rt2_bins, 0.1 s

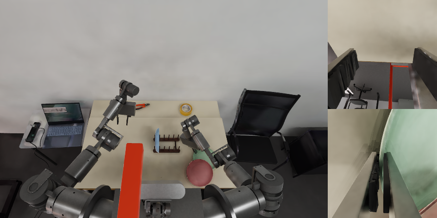R 431 -295 24, -32 -39 -86, -56 -66 50, 4. L 536 248 306, -38 12 -92, -6 -99 -11, 56. Camera -131 -3 1478, 56 -3 -83, -1 -100 2

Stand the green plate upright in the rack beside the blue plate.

0 131 126 128 128 128 129 255 128 128 128 128 128 128 108
